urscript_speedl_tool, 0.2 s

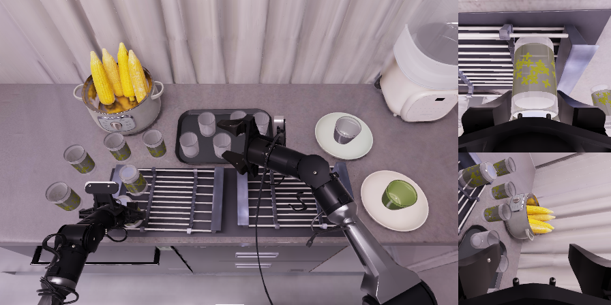R -14 564 372, -80 28 52, -10 -93 35, 84. L -301 751 280, 2 79 61, -100 1 3, 56. Camera 859, -1 86 51, 100 1 0

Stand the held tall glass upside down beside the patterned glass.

speedl(in_tool([0.012, 0.006, 0.024, 0.00, 0.01, -0.03]), a=5) # right
rq_move(1) # right
speedl(in_tool([0.025, -0.005, 0.007, 0.02, 0.05, -0.02]), a=5) # left
rq_move(138) # left
